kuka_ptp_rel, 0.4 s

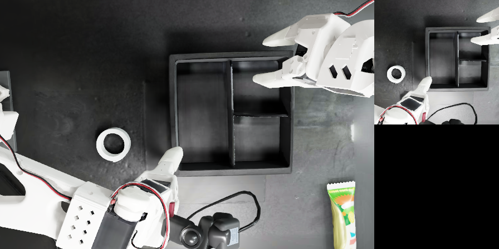R joints 15 25 -27 69 90, 73 -44 106, 11 47 -88, 95 -31 -5, 35. L joints 24 26 -30 78 109, -89 66 85, -9 -28 -96, -99 10 7, 53. Camera 36 62 522, -10 -3 -99, 1 -100 3

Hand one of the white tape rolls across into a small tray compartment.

R: PTP_REL {A1 -0.79, A2 -7.65, A3 10.60, A4 -7.63, A5 -6.85}
R: GRIP(36.6)
L: PTP_REL {A1 4.22, A2 -12.75, A3 18.19, A4 -1.85, A5 -1.71}
L: GRIP(67.1)
